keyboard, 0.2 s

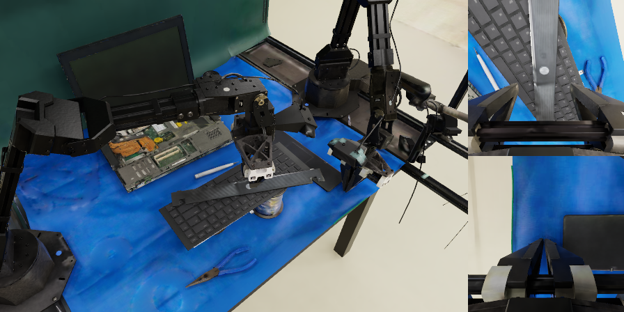R 284 733 570, -25 93 -26, -66 4 75, 0. L 35 600 512, 0 100 -1, 20 -1 -98, 63. Camera 747, 0 73 68, 100 0 0

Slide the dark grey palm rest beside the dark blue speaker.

R> a18 w20
